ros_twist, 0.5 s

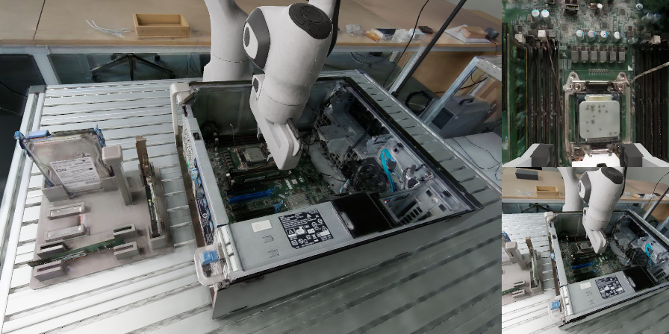R 237 164 78, -7 -4 -100, -84 -54 8, 48. Camera 678 170 478, -67 -4 -74, -24 96 16

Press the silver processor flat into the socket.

twist: {linear: {x: 0.006, y: 0.013, z: 0.001}, angular: {x: 0.07, y: -0.11, z: 0.00}}
gripper: {position: 0.052}
